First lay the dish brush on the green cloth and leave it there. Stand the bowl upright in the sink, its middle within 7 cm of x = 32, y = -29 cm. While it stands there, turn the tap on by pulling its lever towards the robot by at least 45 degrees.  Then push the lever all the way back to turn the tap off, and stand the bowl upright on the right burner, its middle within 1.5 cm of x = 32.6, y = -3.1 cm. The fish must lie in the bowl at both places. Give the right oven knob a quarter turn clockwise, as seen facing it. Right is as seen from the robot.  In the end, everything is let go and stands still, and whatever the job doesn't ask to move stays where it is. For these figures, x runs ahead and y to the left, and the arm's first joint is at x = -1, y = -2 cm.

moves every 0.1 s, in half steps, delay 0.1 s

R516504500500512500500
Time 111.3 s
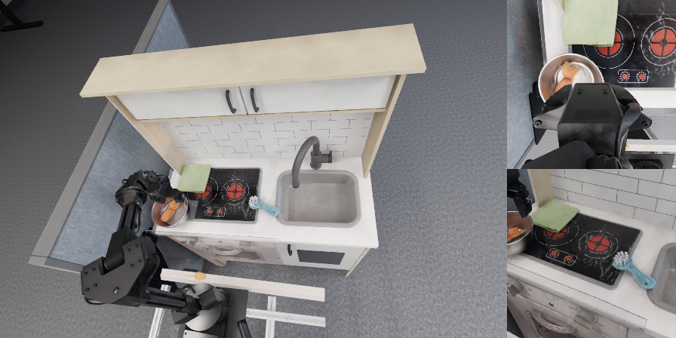C559 R410664325503600509401502511052

R529506502502522501500
R543514501500532503500
R552514503500538503500
R554512502502540501500
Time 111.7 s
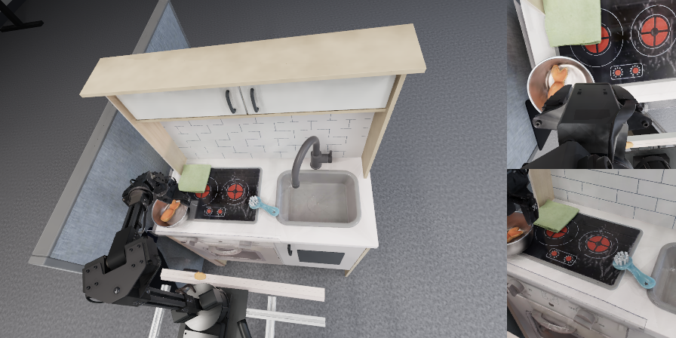C559 R417667324504600506405502530052

R554512502502540501500
R557510502503538502500
R557508502503538502500
R557504502502540501500
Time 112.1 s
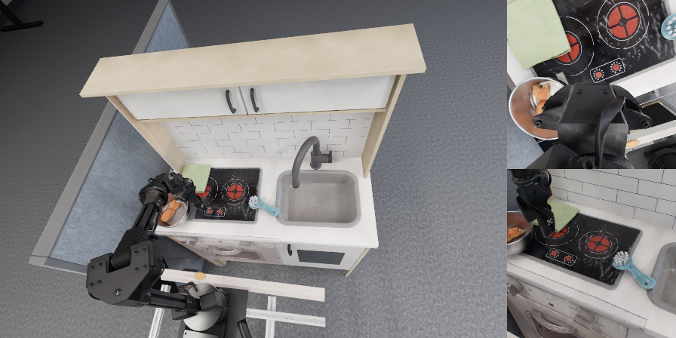C559 R428670323504600504417501556052

R557502502502540501500
R557502502502540501500
R558500501502540501500
R558500501502540501500
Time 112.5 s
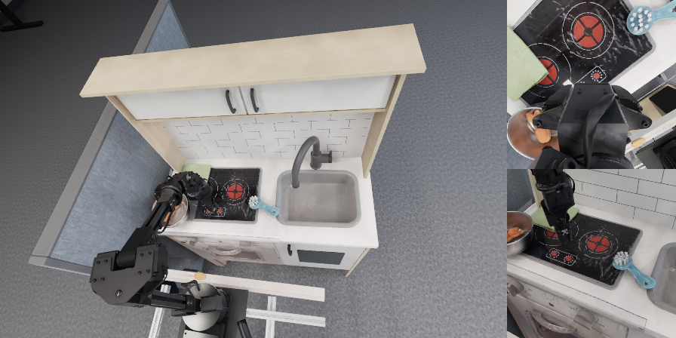C559 R438670322504600502436501577052

R560500499500540503500
R558500501500540503500
R558500501502540501500
R557498502502542501500
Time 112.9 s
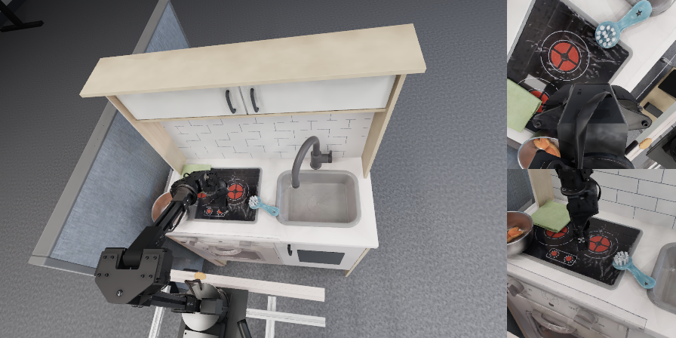C559 R449671321504600502459500591052

R557500502500542503500
R560500502500540503500
R559498506503540502500
R557498505500542503500
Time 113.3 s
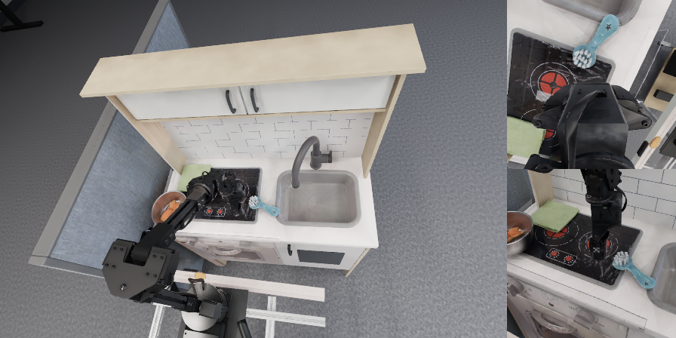C559 R459672320503600500487501599052

R555498505500542503500
R549500506502540501500
R545502505502540501500
R540508504502536501489
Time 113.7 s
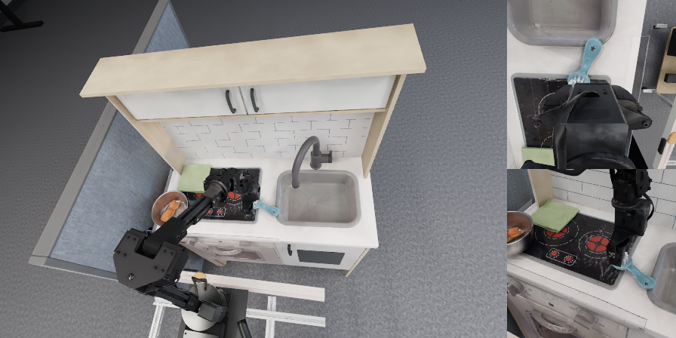C559 R468672319501600497515502599052

R537512504502530501489
R529510505503524502493
R519512508503520502500
R511514509503516500500
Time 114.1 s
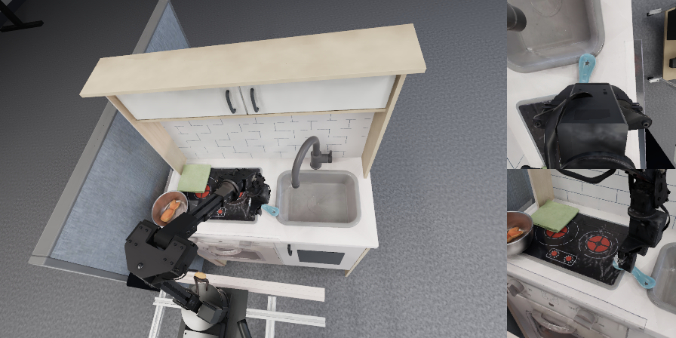C559 R472675318498600496533505594041

R505512509503512500500
R504512508503510500500
R507512508503512500500
R505514507503512500500
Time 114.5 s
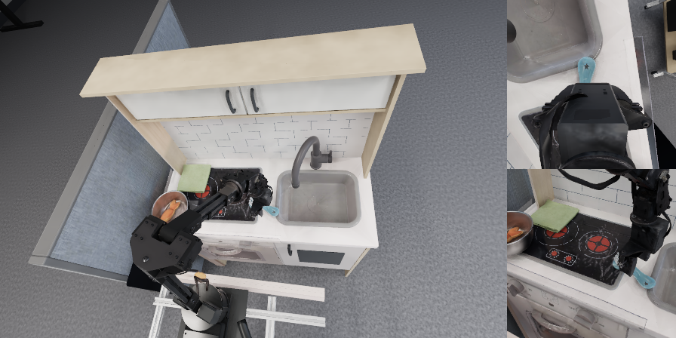C559 R473678318498600496541505591041

R503510505503510500500
R502504507
R504500508
R502500507
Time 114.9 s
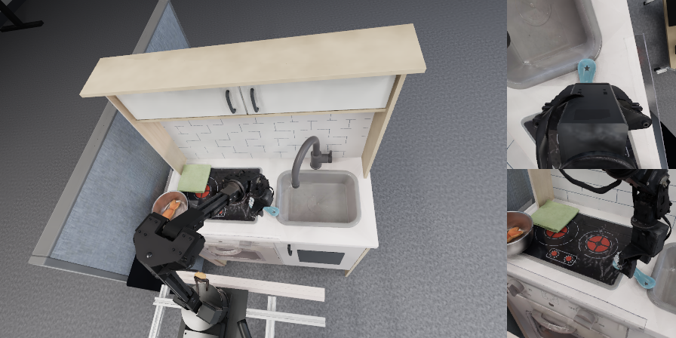C559 R473679319498600496544504590041

R502498507
R502498507
R503498505
R502498504
hold
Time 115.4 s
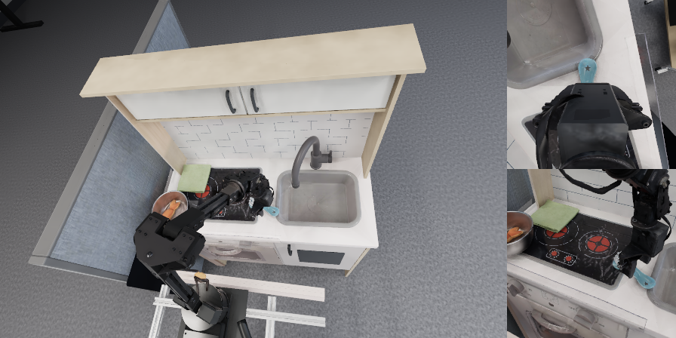C559 R473680319498600497544504589041

hold
R500514500
R498530499
R497544495
R496552492
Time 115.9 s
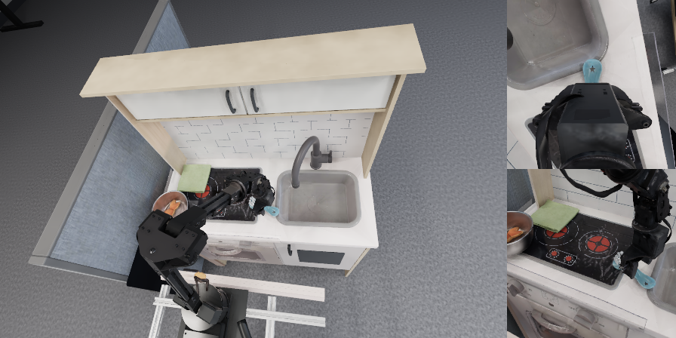C559 R474683320500600500545500590041

R495546491
R496534492
R497516495497500500460
R498508496499500502460
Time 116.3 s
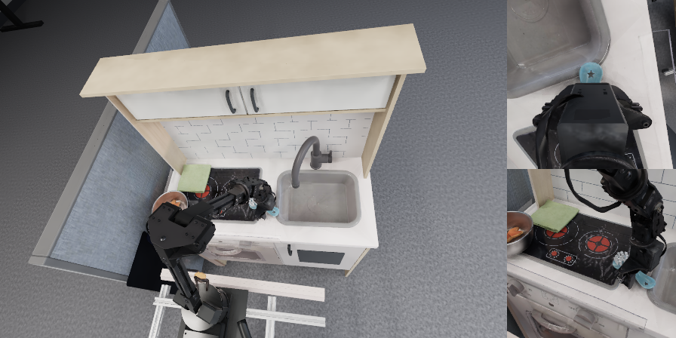C559 R473689320499600499545501589028

R498508496499500502473
R497508495497498500479
R497508495497500500479
R497508495499498502479
R498496496
R498482496
R498454496
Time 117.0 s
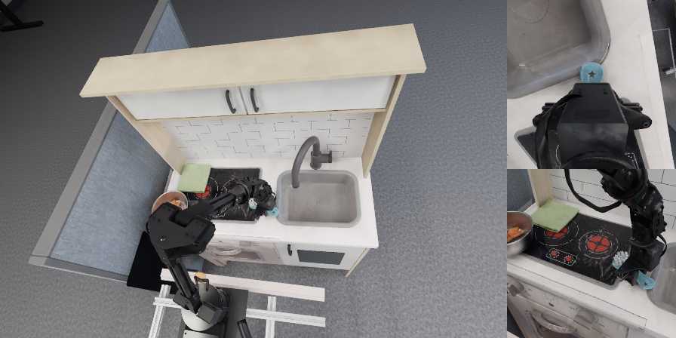C559 R473689320499600499546502589022

R500430500
R503434505
R505450509
R503474505
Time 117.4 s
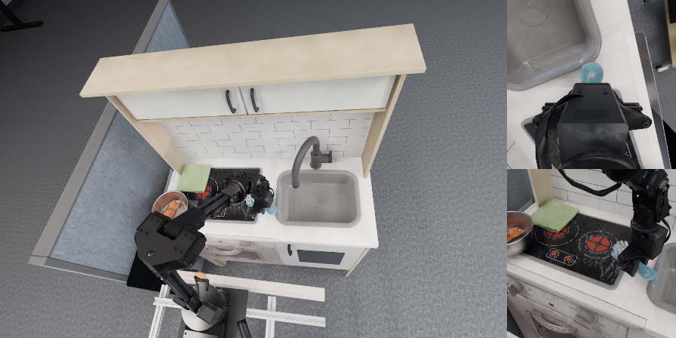C559 R473679319498600497546504589022

R503486502
R502494501
R500494503
R500494503
R502494501
R500496500
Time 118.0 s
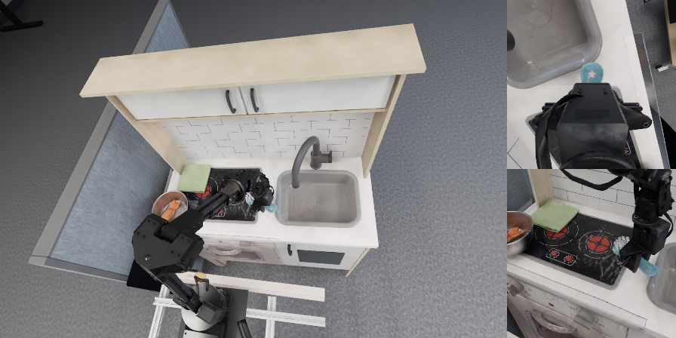C559 R473678319498600497546503589022

hold
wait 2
R485498509500504500490
R466498517500506500490
R448498527500508500490
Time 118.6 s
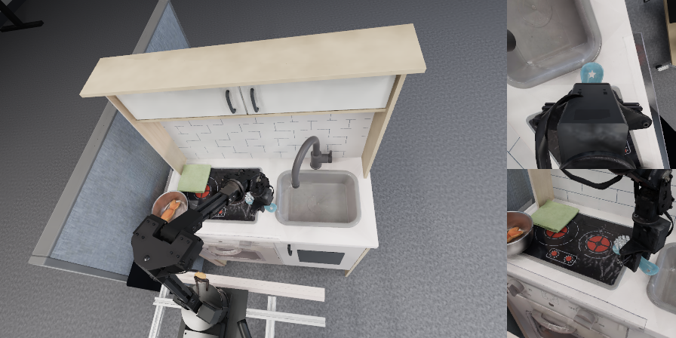C559 R472677319498600497549503587022

R431498535500508500490
R424500537500506500490
R448502523
R450500524500502500490
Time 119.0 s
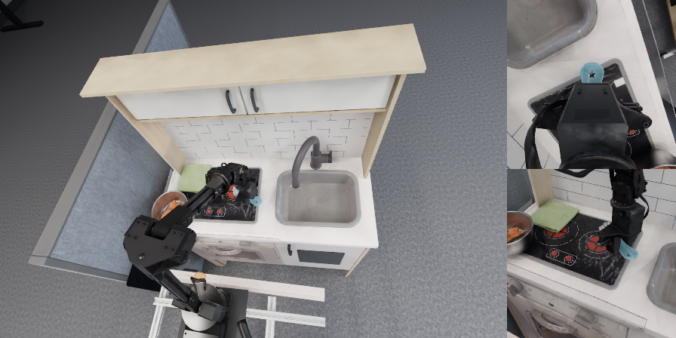C559 R461676326499600499553502585022

R439502528497510500490
R427502534499510502490
R444506522
R447506522498502499490
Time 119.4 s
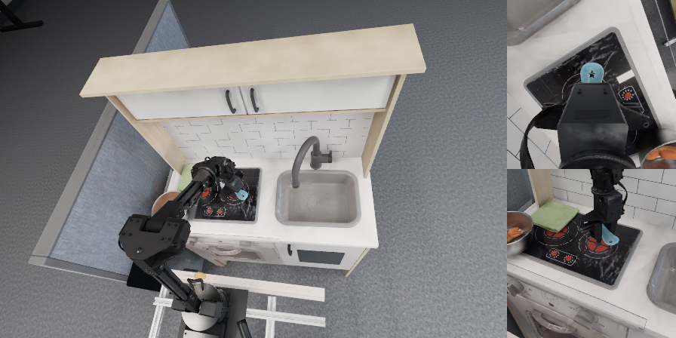C559 R451676331499600499559502581022

R438504527498508499490
R425502533500508500490
R447504522
R447504522497504500490
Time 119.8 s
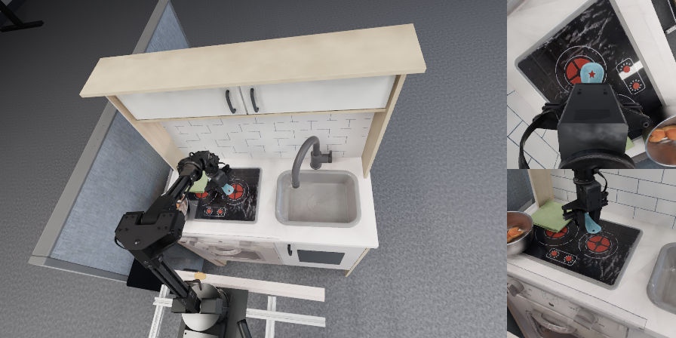C559 R440675337499600500564501577022

R439504525497510500490
R425504533499508502490
R445506520
R447510519498506499490
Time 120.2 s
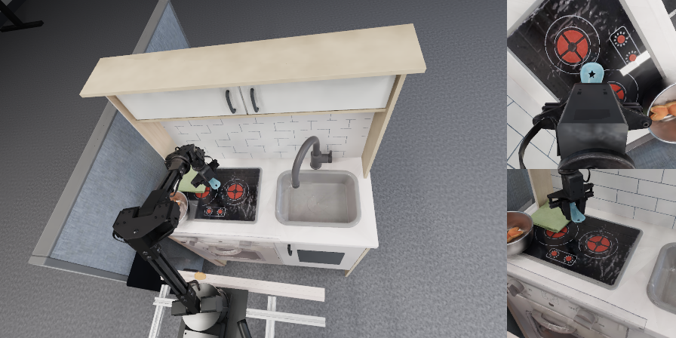C559 R430675342499600499569501573022

R437512524498512499490
R428512529500510500490
R445512518
R468528508497504500490
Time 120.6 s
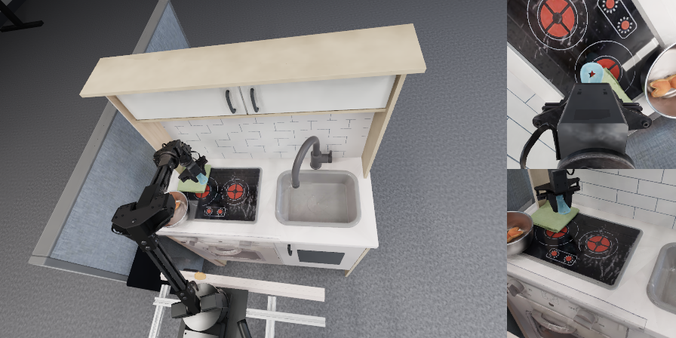C559 R419676347499600500574501567022

R481540505497506500490
R485542503497506500490
R485536503
R485526503500504500490
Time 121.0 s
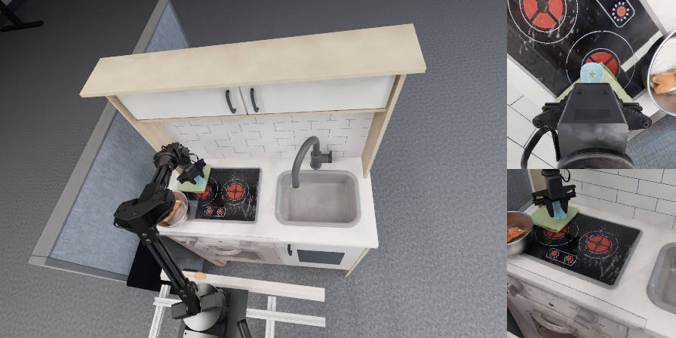C559 R418682348500600497577502564022

R489520501
R492518501
R493518502
R493522499
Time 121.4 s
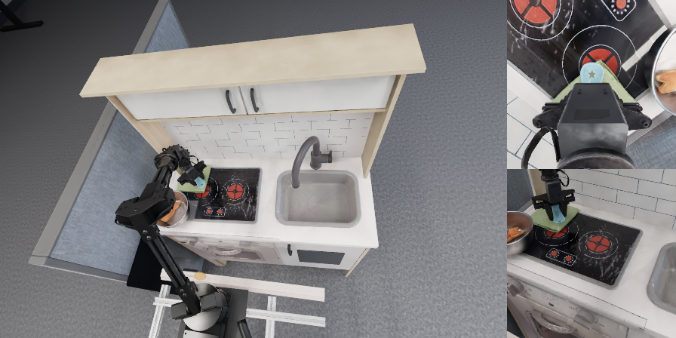C559 R417685348500600497578502563022

R493522499
R493518499
R495514496499502502514
R495510496500502500514
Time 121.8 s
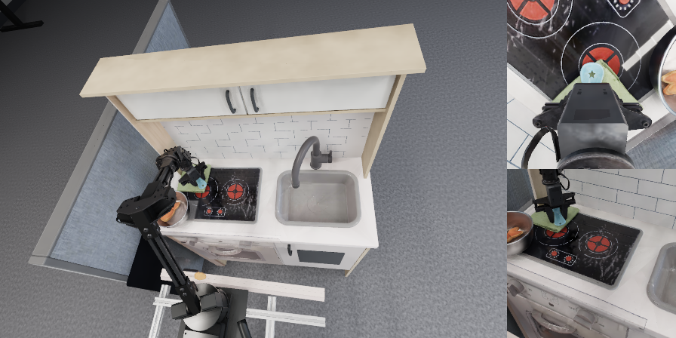C559 R417686349499600498578502563023

R495510496500502500512
R497508498
R497508498
R497506498
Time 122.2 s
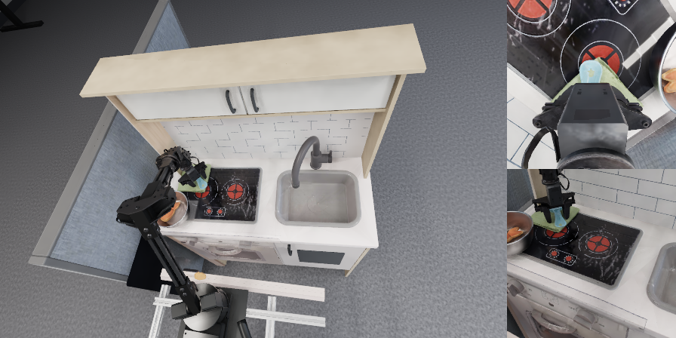C559 R416687349499600499578502562034

R498506496
R497504498
hold
R498504499
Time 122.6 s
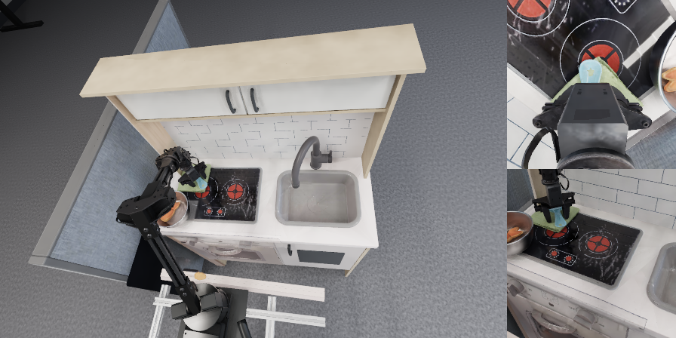C559 R416687349499600499579501562034

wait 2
R500488500500486500500
R500470500503474500500
R500454500504466498500
R500442500506462499500
R504434501507460501500
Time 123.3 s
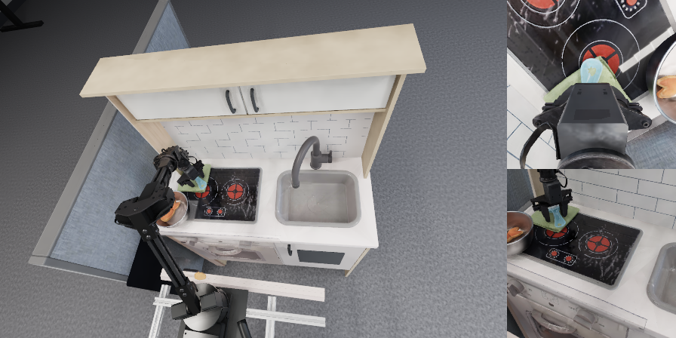C559 R415683349498600499564502577034

R506438499508460499500
R506448489508460499494
R505454481507460498494
R502466468507462498500
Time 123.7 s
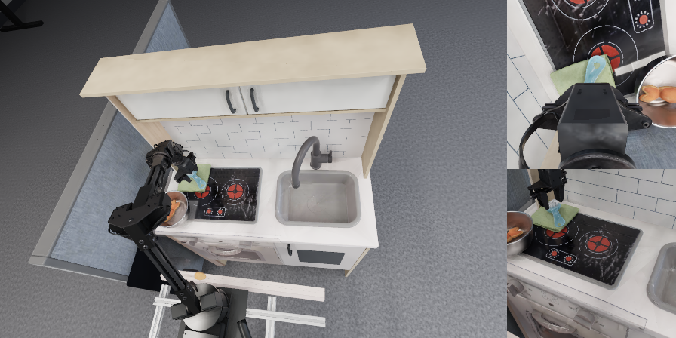C559 R415674347497600503539498592029

R501474460507462498500
R500480452507460498500
R500484449507458498500
R498486448507458498500
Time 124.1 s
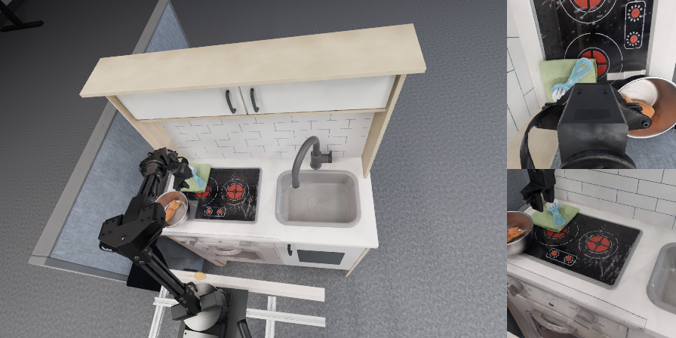C559 R415672339496600505511496599029

R498486448507460501500
R498486448507460501500
R500488446506460499500
R497488446506460499500
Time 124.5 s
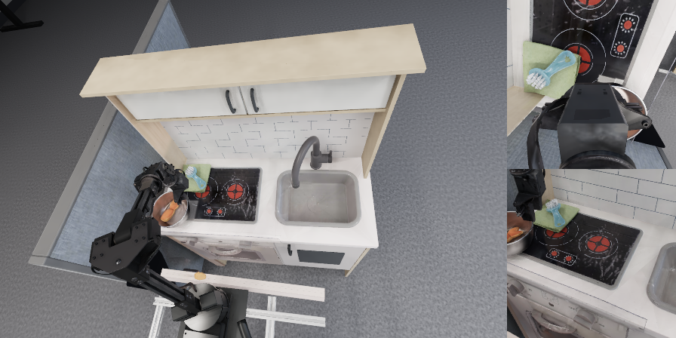C559 R414671329495600506482493598029

R496488448507462501500
R496488448507462501500
R496490451506462502500
R497492469504478501500
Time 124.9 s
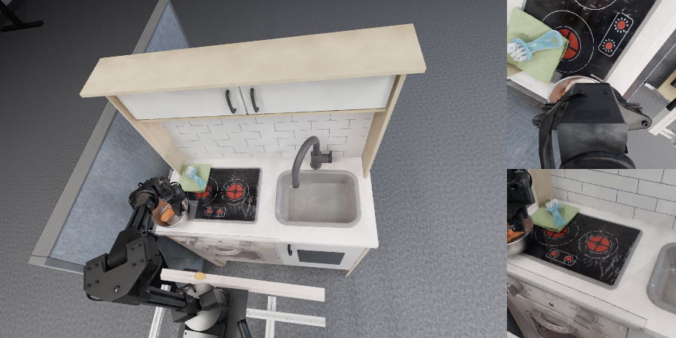C559 R413670320493599508454490588029

R499494476504478501500
R500496474504470501500
R500496477504478501500
R500500484504486501500
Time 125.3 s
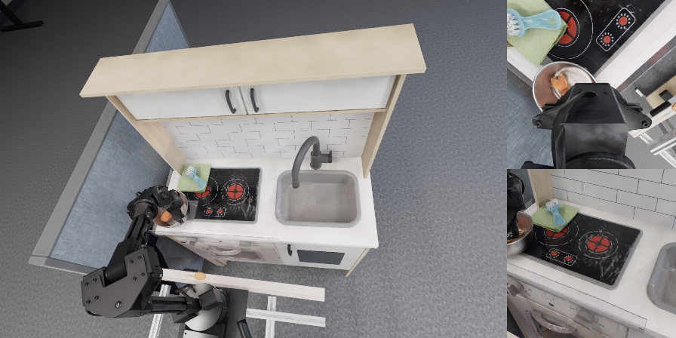C559 R412671316491599508441488580029

R500506490503486502500
R502510491502488501500
R502508491502490501500
R503510490502488501500
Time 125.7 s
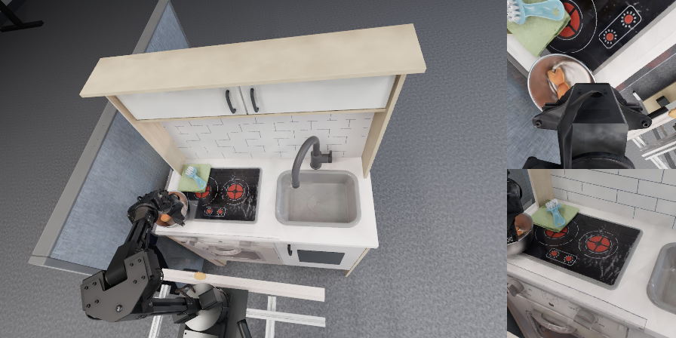C559 R412672314489599510434486574029

R503510490503488500500
R503506493502494501500
R502500497
hold
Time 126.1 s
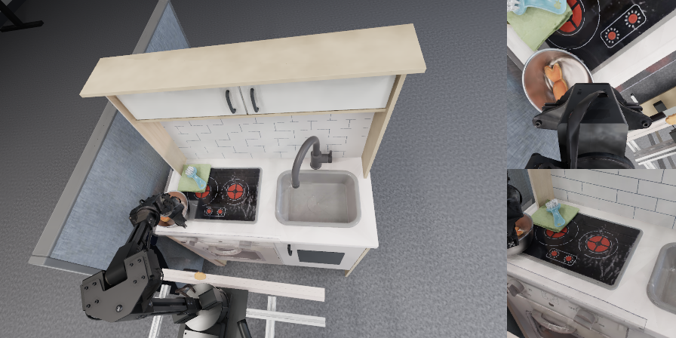C559 R412674314488599510430484570029

R504498498
R504498498
R504498498
hold
hold
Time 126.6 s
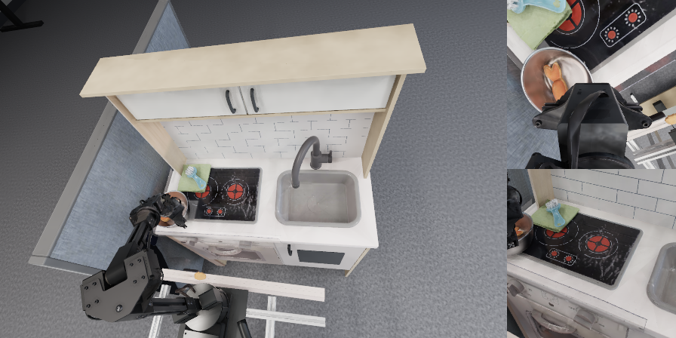C559 R412674313488599510430485569029

hold
R500508500
R500518500
R502528501
R503536500
R503530500
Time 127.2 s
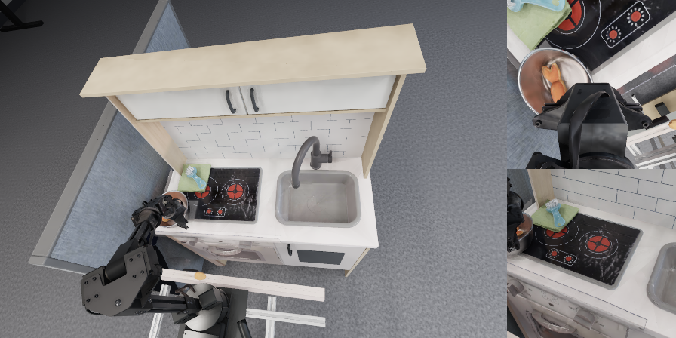C559 R411678314487599511429483569029

R501522498
R500512500498500499471
R501506498498500499471
R500502500500500497484
